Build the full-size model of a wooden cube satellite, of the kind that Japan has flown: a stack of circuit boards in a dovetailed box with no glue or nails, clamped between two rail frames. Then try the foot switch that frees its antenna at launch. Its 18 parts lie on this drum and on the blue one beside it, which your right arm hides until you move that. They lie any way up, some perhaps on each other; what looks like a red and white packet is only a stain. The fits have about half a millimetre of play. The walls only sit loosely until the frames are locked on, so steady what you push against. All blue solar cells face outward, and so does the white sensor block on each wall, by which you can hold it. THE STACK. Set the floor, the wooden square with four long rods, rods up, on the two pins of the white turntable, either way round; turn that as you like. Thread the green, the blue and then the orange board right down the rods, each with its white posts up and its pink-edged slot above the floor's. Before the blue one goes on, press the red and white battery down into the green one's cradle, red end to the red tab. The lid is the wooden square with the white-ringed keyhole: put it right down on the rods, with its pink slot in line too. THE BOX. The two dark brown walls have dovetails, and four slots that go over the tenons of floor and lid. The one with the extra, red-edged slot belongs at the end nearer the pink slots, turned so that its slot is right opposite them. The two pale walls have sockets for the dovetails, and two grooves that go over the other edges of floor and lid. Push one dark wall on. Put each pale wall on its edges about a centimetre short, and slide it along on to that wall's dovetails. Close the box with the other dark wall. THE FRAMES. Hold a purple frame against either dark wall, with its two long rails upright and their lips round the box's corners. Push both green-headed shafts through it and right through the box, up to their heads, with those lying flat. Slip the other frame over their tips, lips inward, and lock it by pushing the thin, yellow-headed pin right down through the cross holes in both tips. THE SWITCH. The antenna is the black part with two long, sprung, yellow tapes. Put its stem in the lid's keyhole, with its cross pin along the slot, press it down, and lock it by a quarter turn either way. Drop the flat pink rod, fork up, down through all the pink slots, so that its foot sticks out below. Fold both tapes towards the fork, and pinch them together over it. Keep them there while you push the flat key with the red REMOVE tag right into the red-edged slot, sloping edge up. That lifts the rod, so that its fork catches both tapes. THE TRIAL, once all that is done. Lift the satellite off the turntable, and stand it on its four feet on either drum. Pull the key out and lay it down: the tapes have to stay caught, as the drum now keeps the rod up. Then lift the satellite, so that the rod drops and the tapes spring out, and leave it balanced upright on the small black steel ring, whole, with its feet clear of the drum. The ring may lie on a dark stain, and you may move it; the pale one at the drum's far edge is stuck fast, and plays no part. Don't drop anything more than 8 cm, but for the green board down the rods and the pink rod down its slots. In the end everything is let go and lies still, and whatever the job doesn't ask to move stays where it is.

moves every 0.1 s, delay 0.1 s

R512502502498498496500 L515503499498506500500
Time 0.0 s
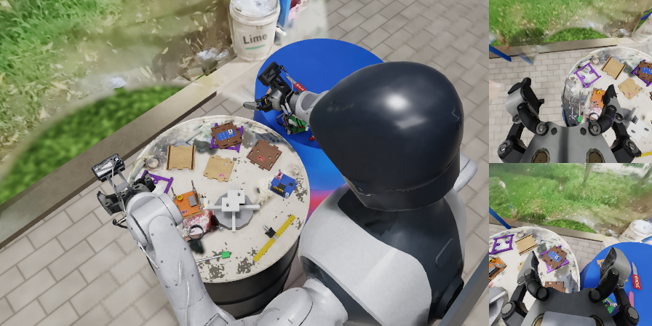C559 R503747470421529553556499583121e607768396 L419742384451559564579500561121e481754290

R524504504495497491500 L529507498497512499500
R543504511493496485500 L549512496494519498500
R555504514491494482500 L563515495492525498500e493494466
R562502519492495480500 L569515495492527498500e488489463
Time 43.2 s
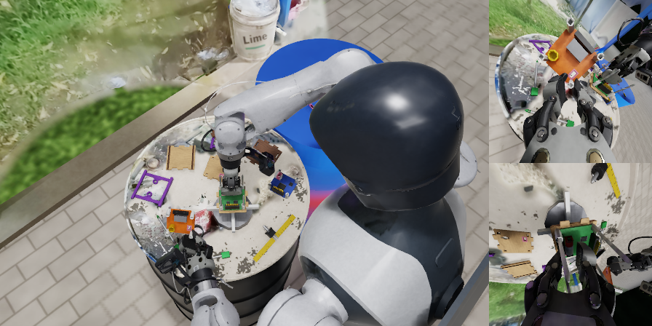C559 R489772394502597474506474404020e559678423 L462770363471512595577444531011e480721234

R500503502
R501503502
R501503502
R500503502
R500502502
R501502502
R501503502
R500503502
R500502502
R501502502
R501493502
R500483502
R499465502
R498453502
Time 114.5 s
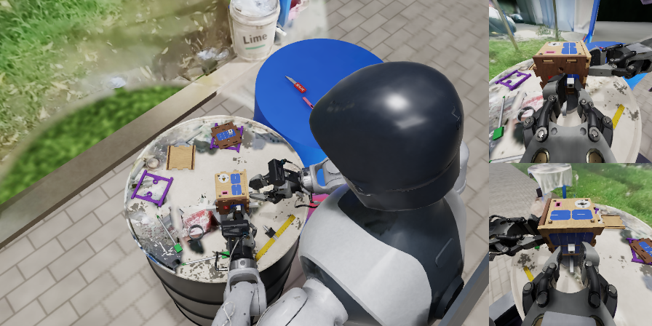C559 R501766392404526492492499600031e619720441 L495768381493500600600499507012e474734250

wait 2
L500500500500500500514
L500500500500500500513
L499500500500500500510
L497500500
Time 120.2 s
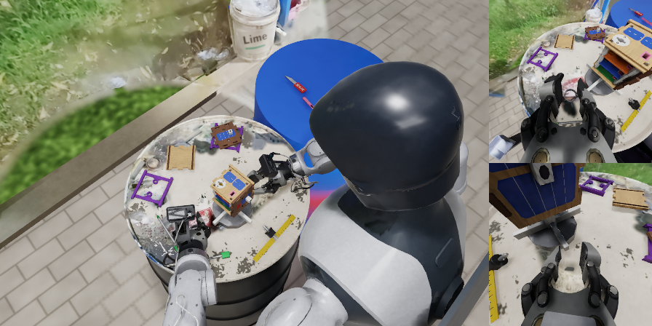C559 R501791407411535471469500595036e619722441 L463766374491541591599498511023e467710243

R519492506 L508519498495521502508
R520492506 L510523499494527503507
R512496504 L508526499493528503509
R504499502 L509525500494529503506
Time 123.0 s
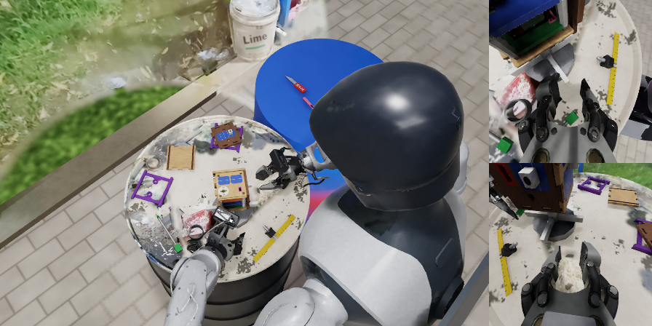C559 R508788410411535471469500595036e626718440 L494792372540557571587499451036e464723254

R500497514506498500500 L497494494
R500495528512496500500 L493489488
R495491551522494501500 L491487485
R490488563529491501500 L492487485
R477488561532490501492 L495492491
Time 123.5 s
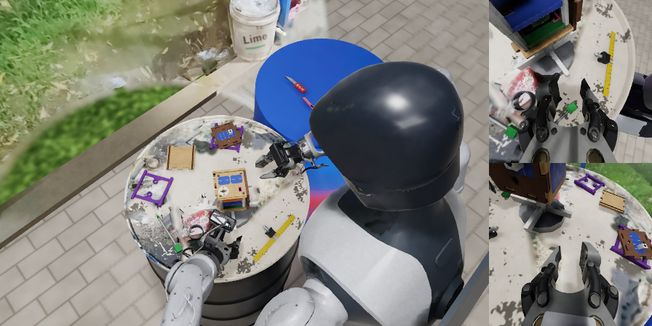C559 R508787423413542472460478589036e626715441 L491788368540557571587499451036e465719251

R467491550532489501492 L499497497
R458494534532488502495e464502507 L501498500
R454497527532488501500e460504505
R449500514531488501494
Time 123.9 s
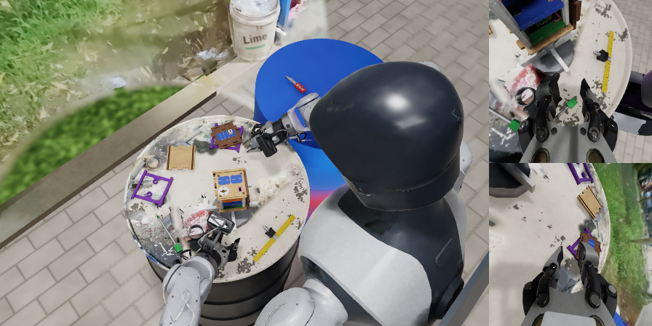C559 R493785444417553482447437556029e613713444 L490787366540557571587499451036e465717249

R445502508531488501494
R439505491530488501500
R436509478530488500500
R448509469523489500500
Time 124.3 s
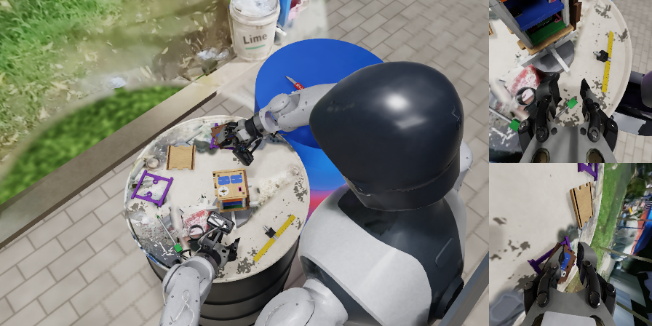C559 R471789444419559495441420513023e594714443 L490787366540557572587499451036e465717249

R460507472516492501500e463509487
R480505485507496501500e482508492
R493503491
R499501498
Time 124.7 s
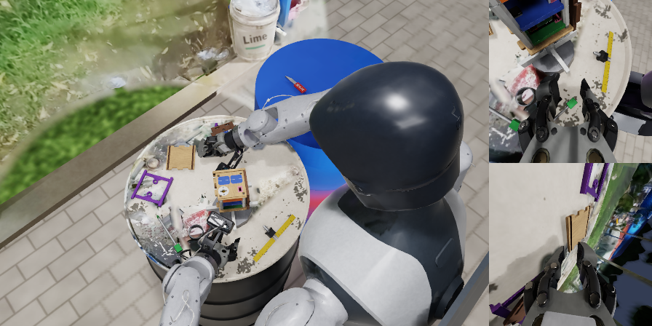C559 R461790438419559498441419498023e582716439 L490787366540557572587499451036e465717249

R499500497
R499500497
R499500497
R499500497
R499500498
hold
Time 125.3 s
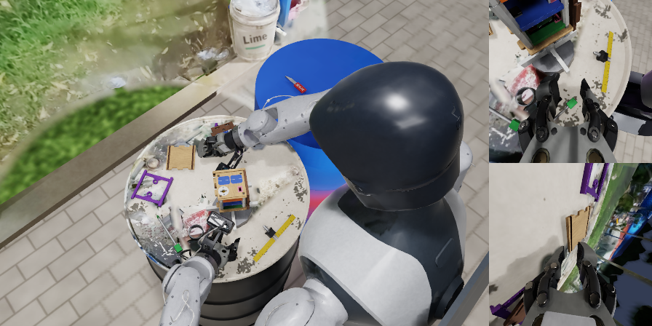C559 R461790438419558497442419498023e582716439 L490787366540557572587499451036e465717249

hold
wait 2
R494505501
R488509501501499501500
R488510500
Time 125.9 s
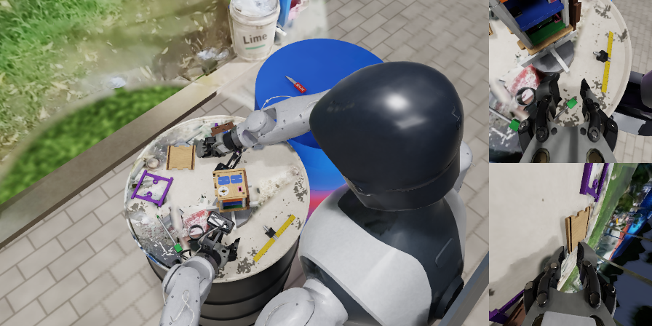C559 R459791438418558497442418498023e580717438 L490787366540557572587499451036e465717249

R490510500
R491509500
R492507500
R492506500
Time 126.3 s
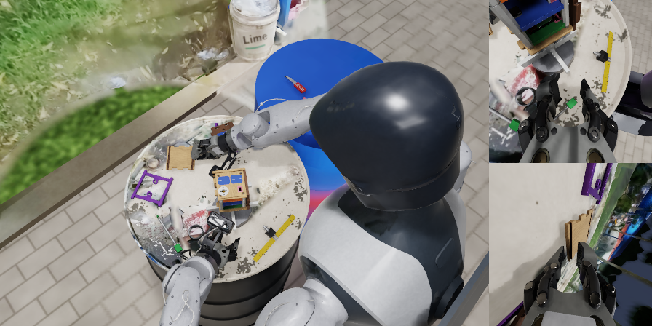C559 R454795438418558497443418497023e575720435 L490787366540557572587499451036e465717249

R492506500
R495502499500500500491
R499499499500500500491
R499495501500500500490
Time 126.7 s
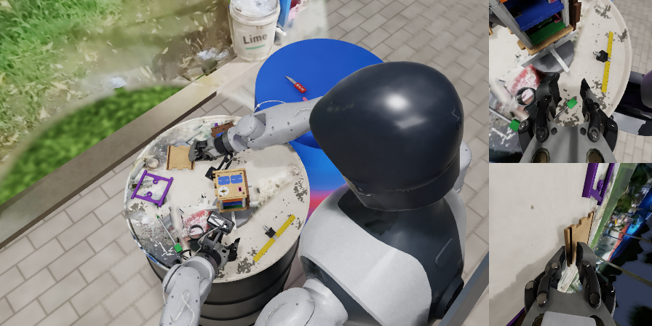C559 R452796438418557497443418497019e573721434 L490787366540557572587499451036e465717249

R498492501500500500492
R497490502500500500492
R497491502501500500494
R497489502501500500495
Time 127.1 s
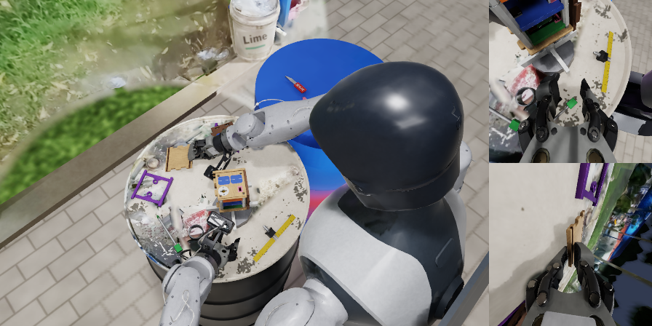C559 R451793437418557497443418497012e572720434 L490787366540557572587499451036e465717249

R496487502
R495485503500500500490
R496485503500500500491
R497484502500500499492
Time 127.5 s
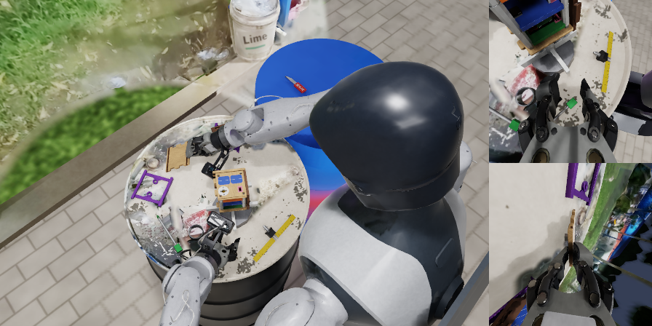C559 R449788437418557496443418497007e572717435 L490787366540557572587499451036e465717249

R498481501501500500493
R499486503501501501493
R500494503
R501499503
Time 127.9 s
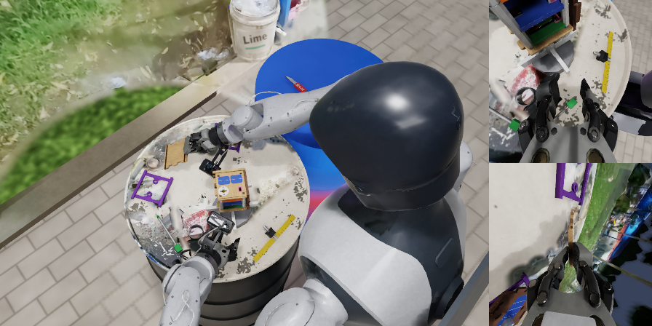C559 R449784437418557497443418497007e573715435 L490787366540557572587499451036e465717249

R501499503
R501499503
R500499503
R500499502
R500499501
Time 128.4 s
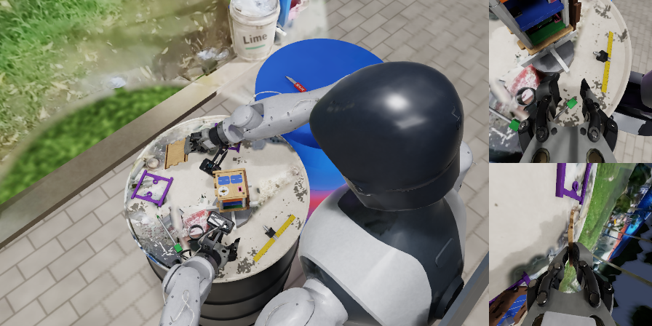C559 R449784438418557497443418497007e573715436 L490787366540557572587499451036e465716249

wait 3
R499489501 L498486502501498501500
R499479502499501500493 L496472504503497503500
R489465513491513503493 L492452507505496505500
R482458523484524505493 L490438509506495506500
R483460520481525504493 L487432513507494508500
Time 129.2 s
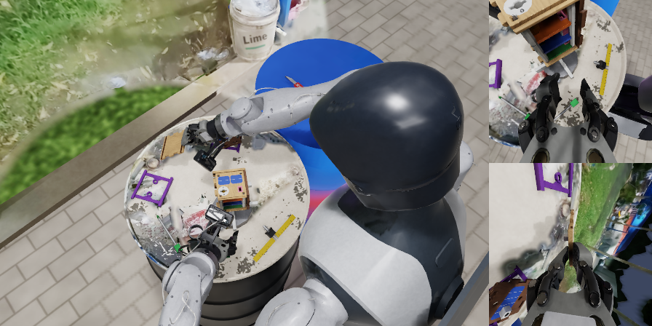C559 R445771444417555506447417518007e573712436 L488769369533555577590506457036e465709245

R487468514479524501493 L485434515508493509500
R492475506477523498493 L475443525511489512500
R496478499476521497493 L465452534514486515500
R500482488474517495493 L460469541516485516500
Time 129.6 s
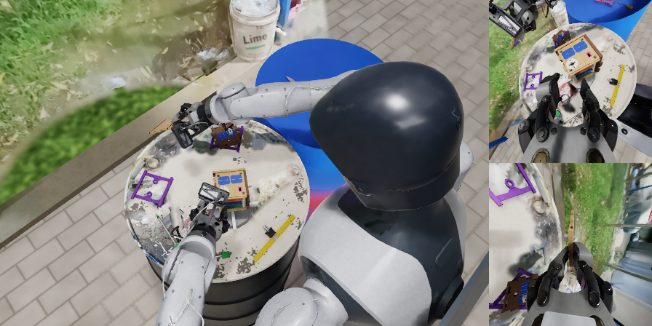C559 R443761448421560516457429556007e570712435 L479748377514548587593523472036e465705244

R502484480473515493493e489504492 L457483546517484517500
R505483468472512491493e488503492 L457505545517483517500
R507483456469508490493 L460519542517482517500e502559540
R510478447470503489493 L474527529513486512500e508551533
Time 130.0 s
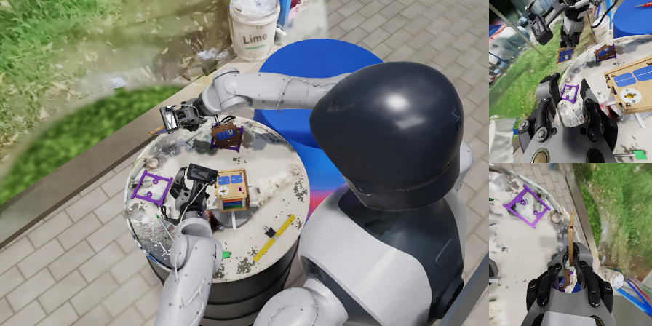C559 R446753436435576500466471589007e566712432 L457743397477518596583555510036e462720257

R512472443471500489493 L485526519509489508500
R509474452478498492493 L493516509504495504500
R507480466485497495493 L500508503
R503491483492499497493
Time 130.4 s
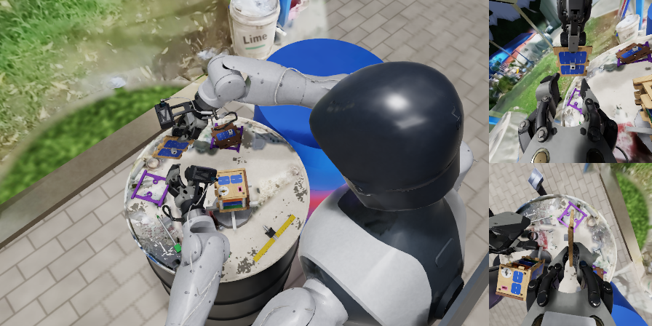C559 R451744418445579474463504593007e562710430 L454749402467508594578559522036e464732264

R499497495
hold
hold
hold
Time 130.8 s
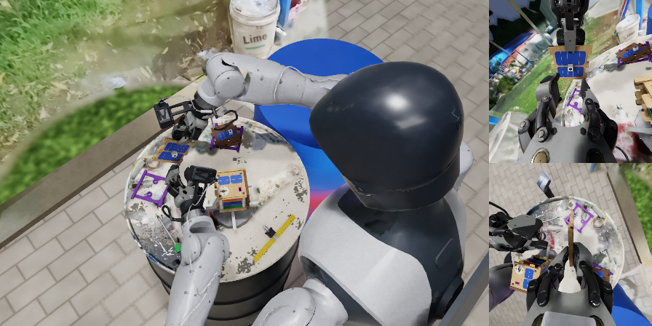C559 R451743416446579471463508592007e562710429 L453750402467508594578559522036e464732265

hold
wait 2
L495501511
L491502522501500500500
L490500524
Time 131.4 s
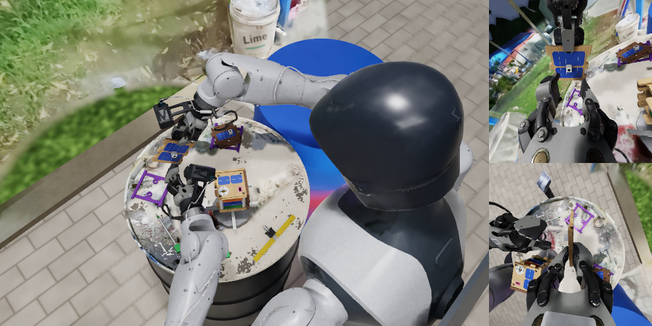C559 R451743416446579471463509592007e561710429 L451751406467508594578559522036e464733268

L491500522
L492499520
L493499520
L496499512501500501464
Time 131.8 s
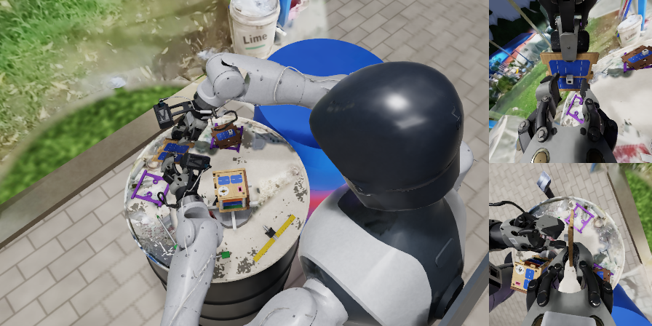C559 R451743416446579471463509592007e561710429 L448751413467508594578559522036e464736274

L499498504501500501464
R500499498 L501499501500500500478
L500498500500500500489
L500498500500500500489
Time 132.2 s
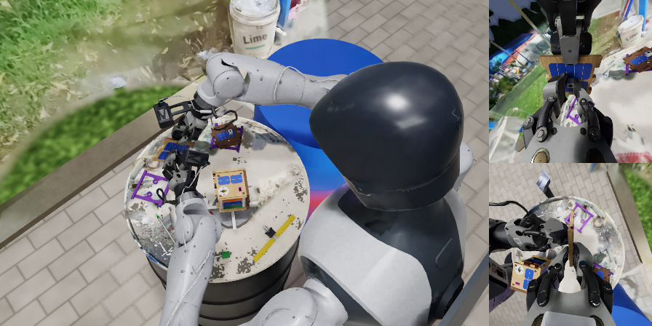C559 R451743416446579471463509593007e561710429 L448751415467507594578559523012e464737277

L500499500500500500489
L500499501
L500499501
L500499500
L500499500
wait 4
R500499499500499500516
R500499499500499500516
R500500499501500500512
R500500502
R500501503
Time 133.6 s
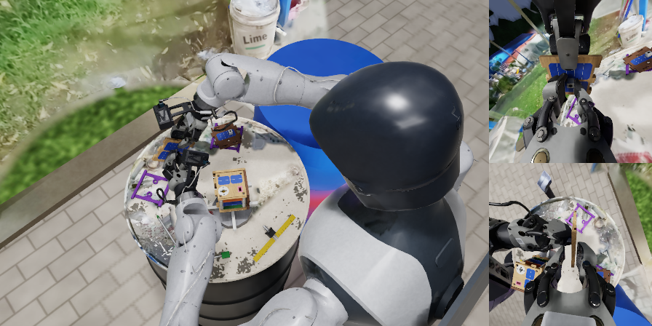C559 R451742415446579471462508592022e561710429 L448751415467507594578559523012e464736277

R500501503
hold
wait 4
R505493503 L496497487501501498490
R510486505 L492495473502502495490
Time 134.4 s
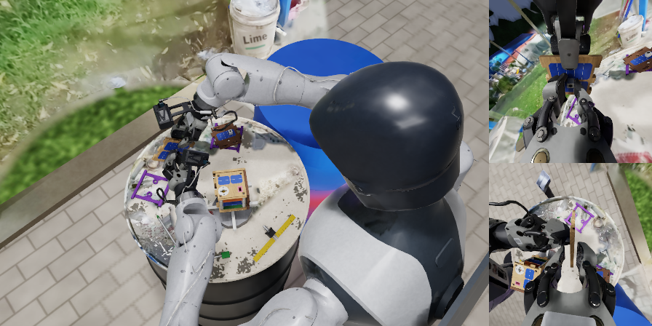C559 R451742416447580471462508592022e562709430 L448751414468507594578558522012e464735275

R521476507499501504500 L489494451503503491490
R531472510499503506500 L489494436504503488490
R545484497497505516500 L504495432504504486490
R555498481497507525500e594540527 L522496435504506485490
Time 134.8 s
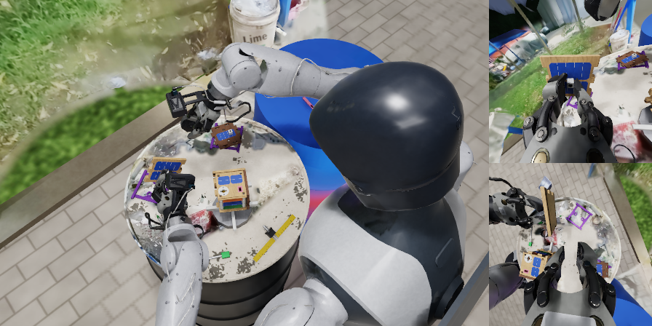C559 R462731416436571472465505594023e579713436 L446746391474505596589541521012e466723254

R566509475496508528505e608543515 L538503442504506484490
R570508474496509528505e611536500 L546510447504506484490
R568519475496508525507 L555521460504506484490
R563528475496508524505 L558531470503506485490
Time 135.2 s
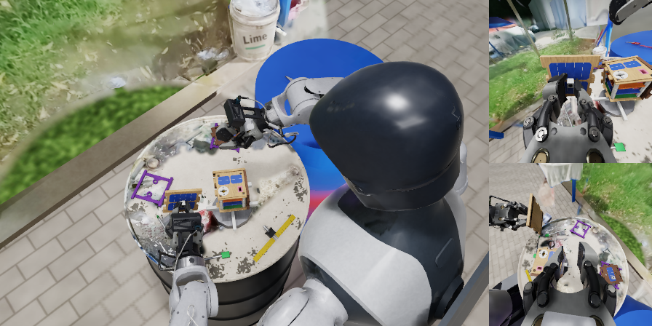C559 R483731407411539478475498597028e612725440 L461747372483502599596521516012e469710240

R554547479495507518500 L559540486503505486490
R545561481495505513500 L556546499502504489490
R535569486496504509500 L544538504502503491490
R529572487496503506500 L531529503501501494490e516535503
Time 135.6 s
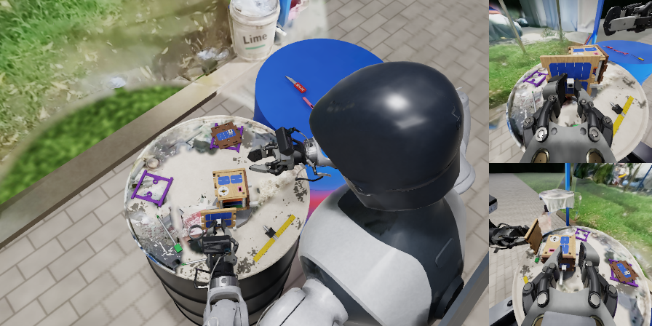C559 R502745400401508486485495599031e638728432 L484762367491500600599504509012e473718239

R521559491497503504500 L515515501e511519500
R515545491497502503500e504520486 L504506499
R507522495e503513490
R503510498
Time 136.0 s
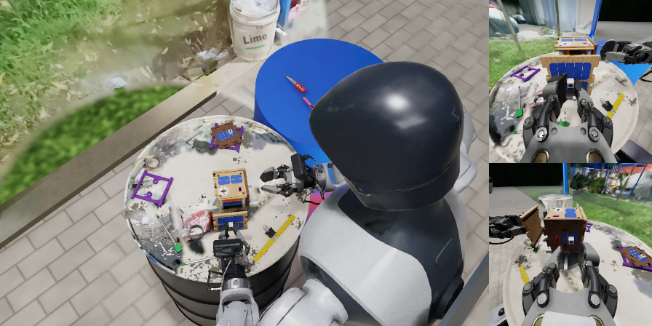C559 R509765397401500489489497599031e641734427 L490767368491500600600500509012e476725240

R500500499
hold
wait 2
R487501499500497500500
R474502500500495501500
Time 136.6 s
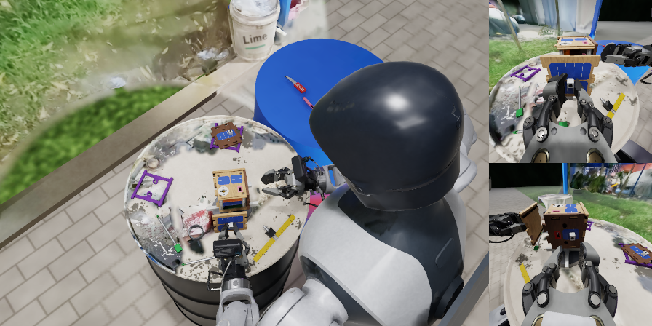C559 R509767396401501488488498599031e641735426 L490767368491500600600500509012e476725240

R472498502
R476497500
R487497499500500501468
R495497500500500501468
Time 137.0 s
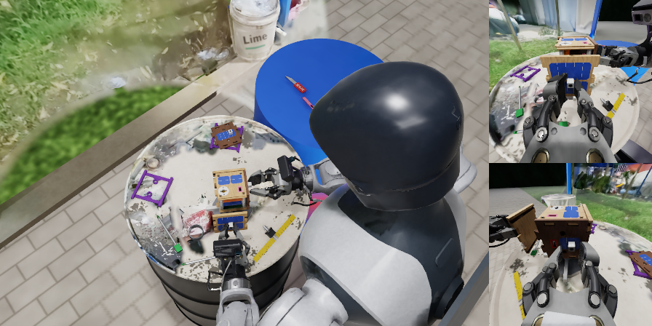C559 R500767396401500485485498599019e635741426 L490767368491500600600500509012e476725240

R499499502500501500481
R499499500500500500488
R499499500500500500488
R499499500500500500488
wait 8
L500500505505501500490
L500500509510501501490
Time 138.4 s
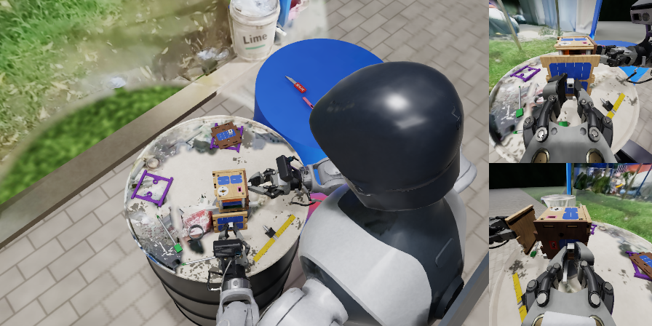C559 R500767396401500485485498599012e634741426 L490767368491498600600500509012e476726241

L498501516507500501490
L497501522
L498498520
L498498515
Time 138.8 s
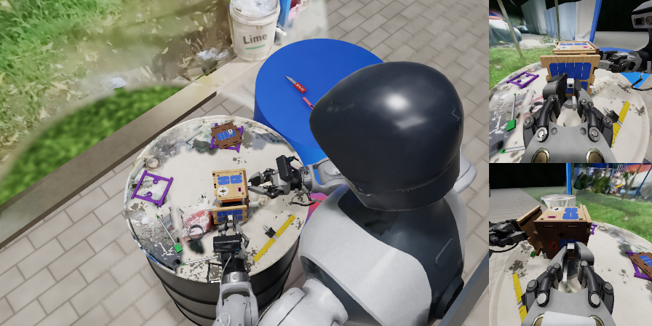C559 R500767396401500485485498599012e634741426 L489768375491491599600500509012e478734245

L499499507
L499499503
hold
hold
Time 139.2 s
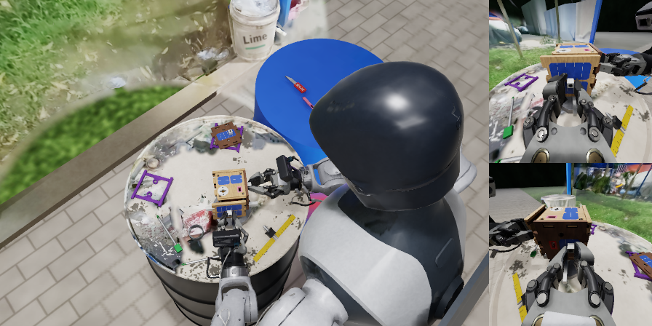C559 R500767396401500485485498599012e634741426 L489767377492490599600500509012e478736246

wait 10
L501500502
L501500505
L500500505
L500500504
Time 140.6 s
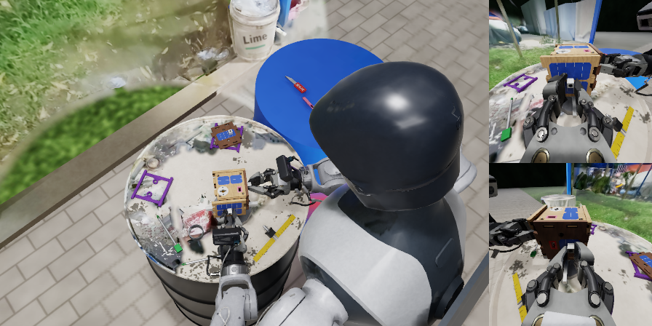C559 R500767396401500485485498599012e634741426 L489767379492491599600500508012e478736247

L500500503
L501499503
L500500503
L500500502
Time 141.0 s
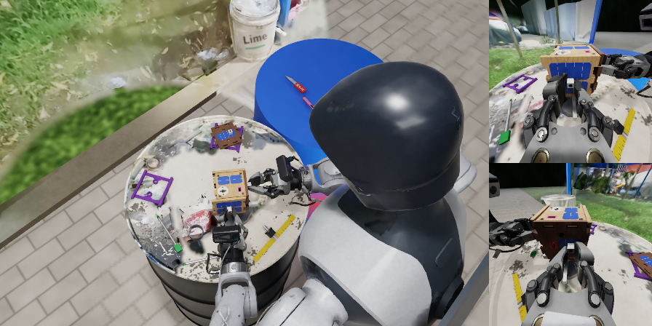C559 R500767396401500485485498599012e634741426 L488767380492491599600500508012e478737248

hold
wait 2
L501500501500500500514
hold
hold
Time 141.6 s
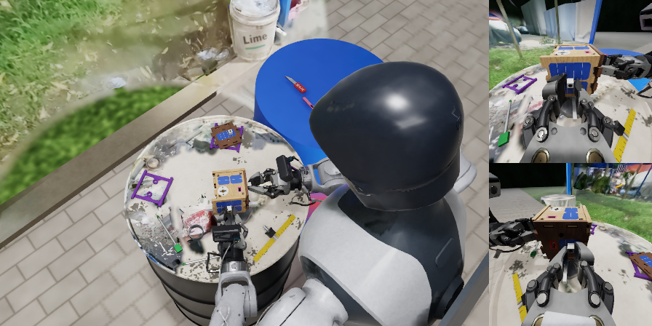C559 R499767396401500485485498599012e634741426 L489767380492490599600500508022e478738248

L499500500500500500493
L499500500500500500491
L499499500500500500494
hold
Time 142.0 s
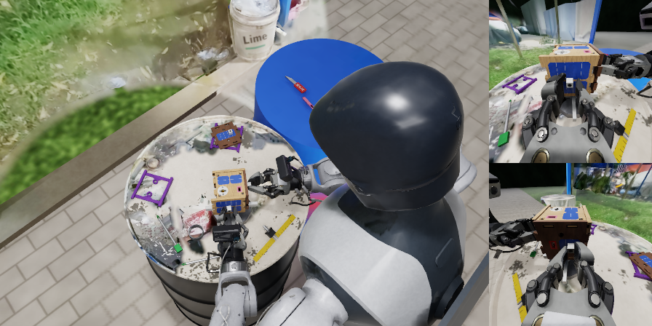C559 R499767396401500485485498599012e634741426 L488767380492491599600501508016e478738248

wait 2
L500500502
L500500503
L500500500
L500500500
L500500499
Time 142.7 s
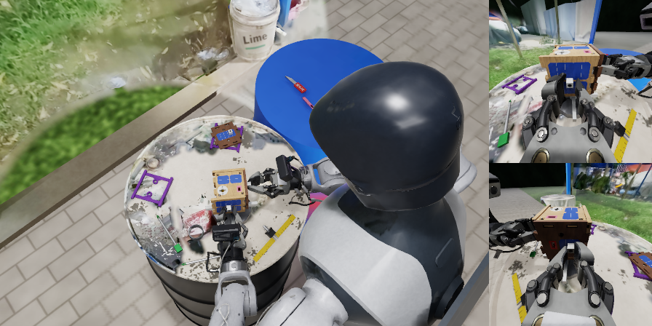C559 R499767397401500485485498599012e634741426 L488767381492491599600501508016e478738248

L500500498
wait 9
L502500500
L504500501
L506500501
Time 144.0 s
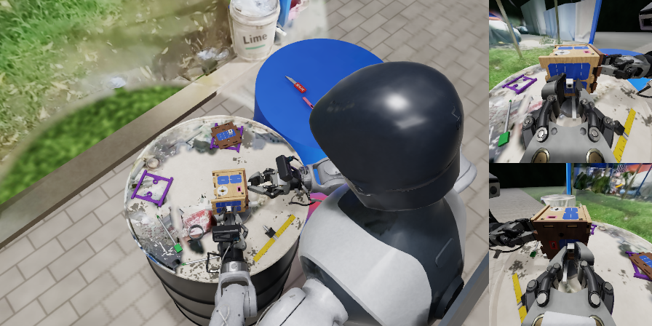C559 R499767396401500485485498599012e634741426 L489767380492490599600500508016e478738248

L507501501
L506501501
L506501501
L505501500
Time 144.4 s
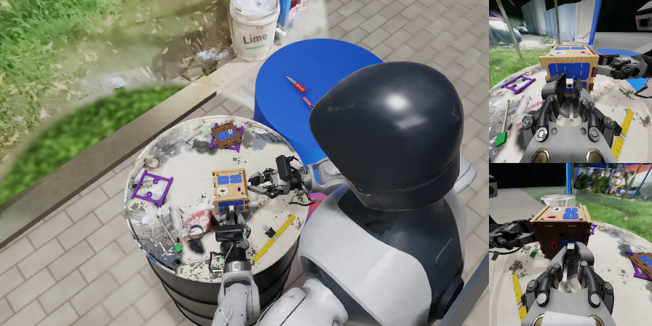C559 R499767396401500485485498599012e634741426 L491767381492490599600500508016e479738248

L502501500
L502501500
L502501500
L502501500
L502501500
hold
hold
L500500500
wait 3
L499500500500500500517
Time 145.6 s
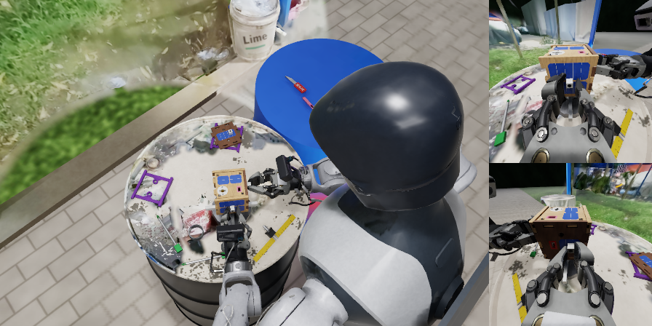C559 R499767396401500485485498599012e634741426 L491767381492490599600501509016e479739248

L498500500500500500517
L497500500500499500510
L497500500
L497500500
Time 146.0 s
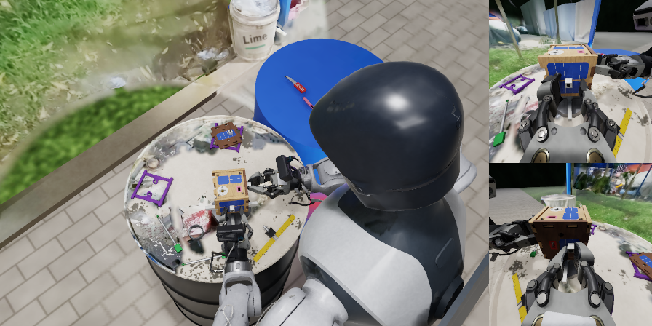C559 R499767396401500485485498599012e634741426 L491767381492490599600500508032e479738248

L497499500
L497499500
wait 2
L499500501
L499500503
L499500504
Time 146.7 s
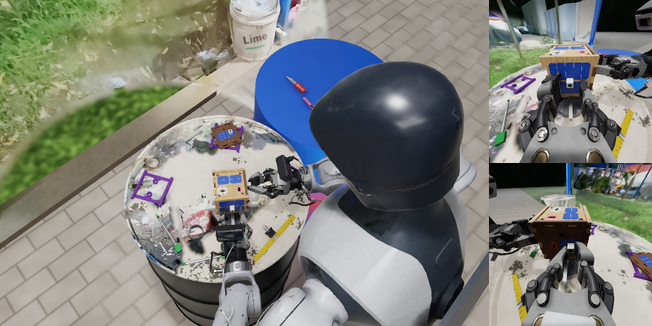C559 R499767396401500485485498599012e634741426 L491767381491490599600500509032e479739248

L499500505
L500500500
L500500500
hold
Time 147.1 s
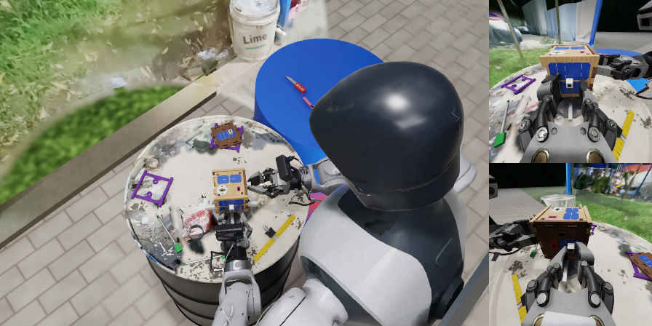C559 R499767396401500485485498599012e634741426 L490767381491490599600500509032e479739249

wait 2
R500500500500500500514
R500500500500500500513
R500500501500500500510
R500501504
R500501504
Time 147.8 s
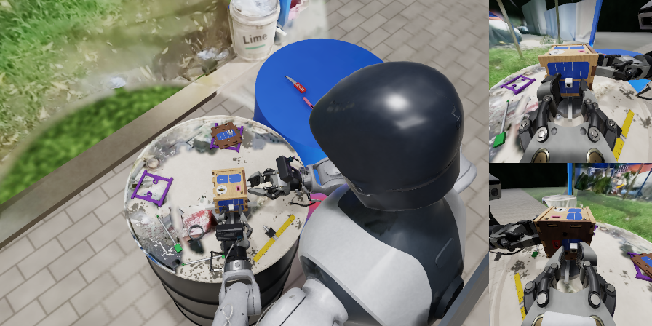C559 R499766395401499484484498599023e634741426 L490767381491490599600500509032e479739249

R500501504
R500501503
R500501503
R500501502
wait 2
R499500500
R497500499
R496500499
